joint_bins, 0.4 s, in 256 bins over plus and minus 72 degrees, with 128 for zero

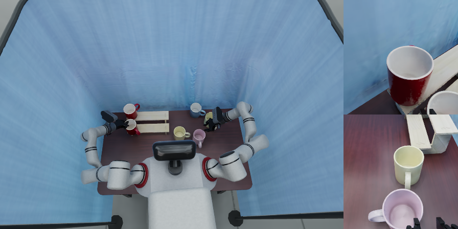R joints 29 83 -92 -60 -94 -88 93, 348 -236 130, 5 57 -82, 100 -8 0, 30. L joints -8 -94 73 80 106 73 -124, 417 296 155, 54 -45 -71, -64 -77 0, 7. Camera -191 22 1387, 46 -3 -89, -7 -100 -1

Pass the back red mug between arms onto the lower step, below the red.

129 134 124 120 124 134 137 127 127 127 128 125 128 127 130 0
